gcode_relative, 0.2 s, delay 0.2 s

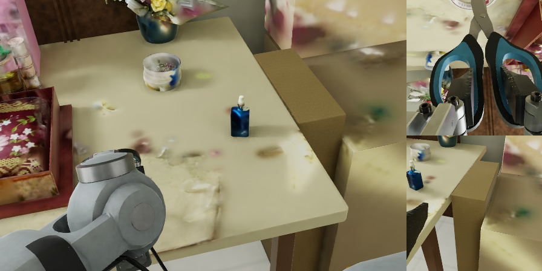R 423 -338 218, 94 23 -24, 24 -97 3, 100. L 519 266 172, 85 4 -52, -5 100 -1, 24. Camera -58 227 696, 75 -15 -64, -24 -97 -5

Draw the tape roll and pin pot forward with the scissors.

T2 G91 G1 X-11.9 Y1.1 Z1.8 A0.0 B-0.2 C0.0 S0.2
